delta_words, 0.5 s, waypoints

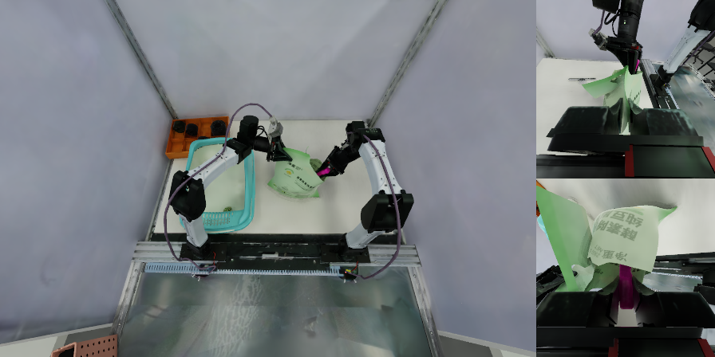R 192 739 437, -51 85 10, 66 47 -59, 20. L 66 691 484, 98 13 -18, -16 -17 -97, 10. Camera 970, -3 87 49, 100 3 0

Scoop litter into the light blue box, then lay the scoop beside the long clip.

R left 3 down 8 near 3 tipnear 8 cw 10 tipleft 4 close 20 L right 5 down 2 away 5 tipaway 2 ccw 1 close 10
